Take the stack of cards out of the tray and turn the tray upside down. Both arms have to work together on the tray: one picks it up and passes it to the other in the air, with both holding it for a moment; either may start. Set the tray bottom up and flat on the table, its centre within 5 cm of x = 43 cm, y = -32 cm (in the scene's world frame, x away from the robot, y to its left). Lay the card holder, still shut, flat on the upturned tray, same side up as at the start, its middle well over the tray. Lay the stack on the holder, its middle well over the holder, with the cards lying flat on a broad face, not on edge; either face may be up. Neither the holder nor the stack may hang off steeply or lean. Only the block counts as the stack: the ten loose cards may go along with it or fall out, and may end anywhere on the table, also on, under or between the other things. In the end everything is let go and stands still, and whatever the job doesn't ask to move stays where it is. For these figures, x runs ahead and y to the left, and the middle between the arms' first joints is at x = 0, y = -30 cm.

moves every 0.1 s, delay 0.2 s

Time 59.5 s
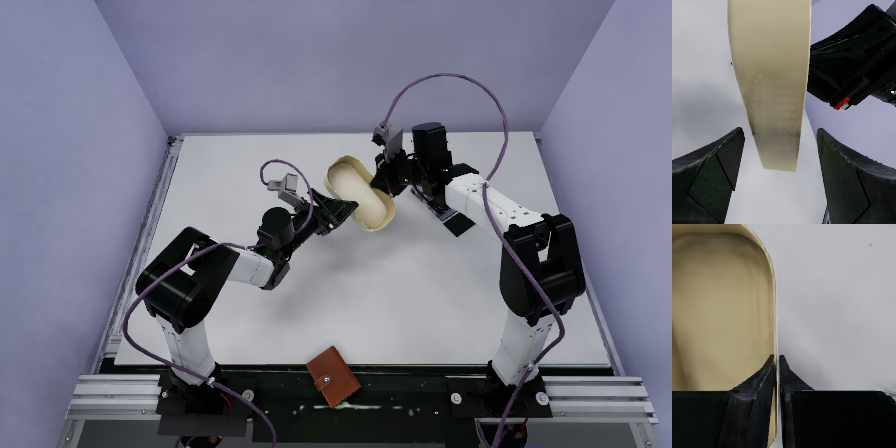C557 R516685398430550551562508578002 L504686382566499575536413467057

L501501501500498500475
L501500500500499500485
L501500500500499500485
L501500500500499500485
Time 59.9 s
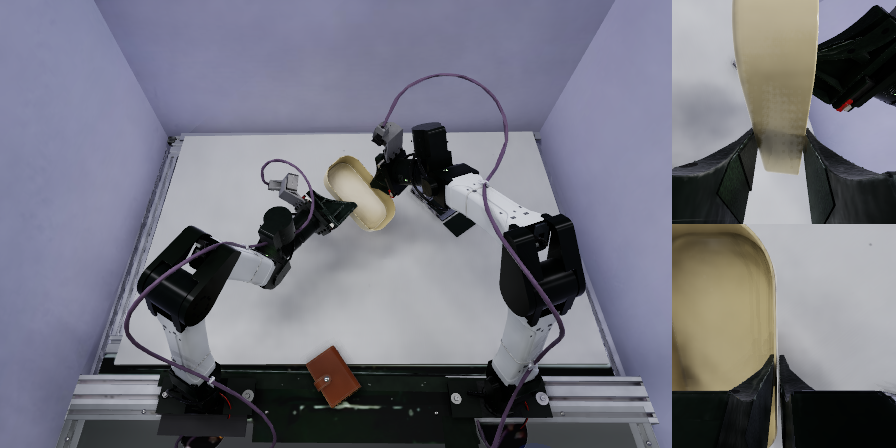C557 R516685398430550551562508578002 L504686383566499575537413467036

hold
hold
hold
hold
hold
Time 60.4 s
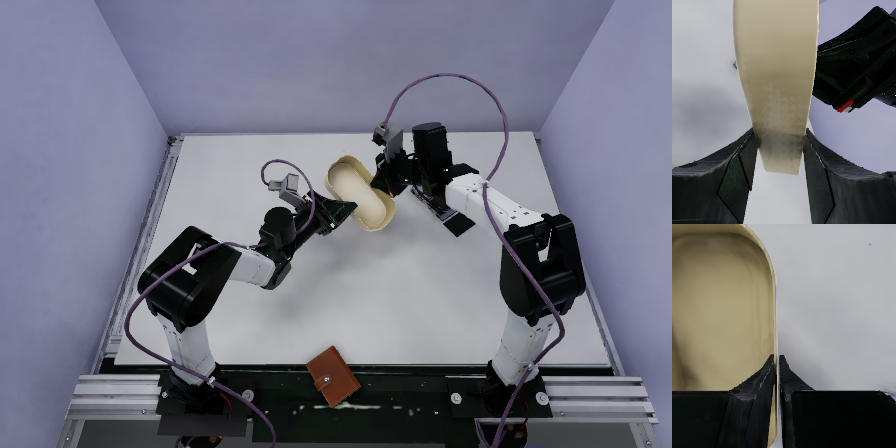C557 R516685398430550551562508578002 L504686383565499576537413468036

hold
R499499500501500500515
R499499500501500500515
R499499500501500500514
L499498501
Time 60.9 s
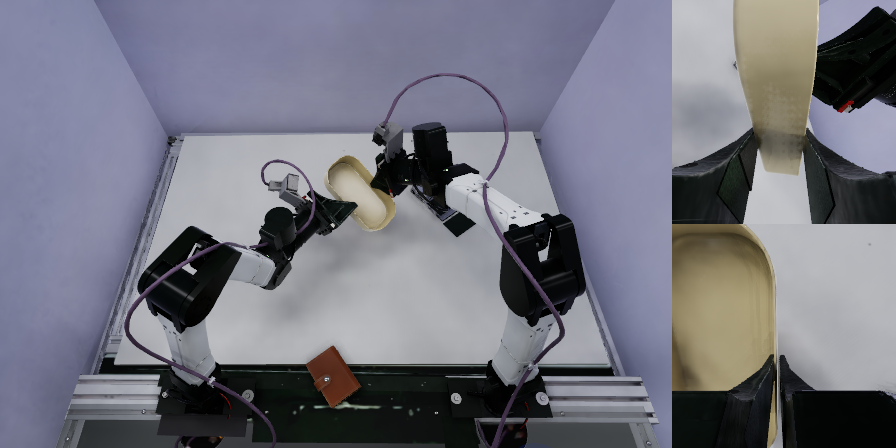C557 R516685398430550551562508578008 L504686382565500576537413468036

L498497501
L499497501
L499497501
R512490495500500500514 L499497501
